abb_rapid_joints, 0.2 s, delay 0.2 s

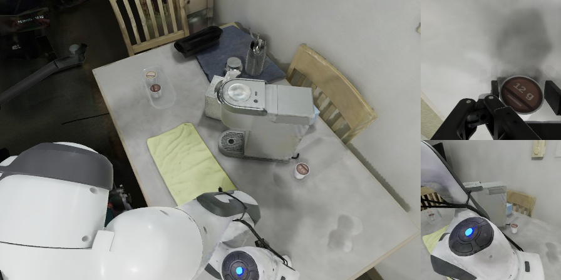R joints -58 38 24 -127 27 186 -54, 501 -357 20, 40 -11 -91, 27 96 1, 58. Camera 291 -336 888, 27 44 -86, 86 -51 0
MoveAbsJ [-57.8,37.7,24.1,-127.4,26.7,186.3,-53.7], vmax, fine, tool0;
g_MoveTo 57.7;

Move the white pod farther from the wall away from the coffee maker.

MoveAbsJ [-58.0,37.5,24.2,-127.7,26.7,186.9,-53.8], vmax, fine, tool0;
g_MoveTo 57.8;
